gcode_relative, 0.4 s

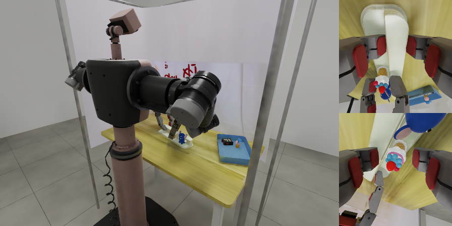R 386 0 50, 9 43 -90, -95 -24 -21, 70. L 451 105 32, 1 -35 -94, 97 -23 10, 37. Camera -414 -637 572, 72 61 -34, 64 -76 0

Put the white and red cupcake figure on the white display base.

T1 G91 G1 X-2.2 Y-5.0 Z10.1 A-0.1 B0.1 C0.1 S73.2
T2 G91 G1 X1.5 Y-0.3 Z1.1 A0.1 B-0.3 C0.1 S36.3
